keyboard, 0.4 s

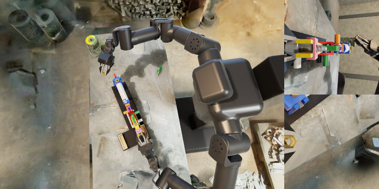R -245 1019 487, -32 79 -52, -93 -17 31, 22. L -13 1127 99, -40 20 89, 91 1 41, 26. Camera 1220, 0 95 31, 100 0 0

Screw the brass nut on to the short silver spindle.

R> d3 r64 s89 k10 e6 l1 x22 L> x26
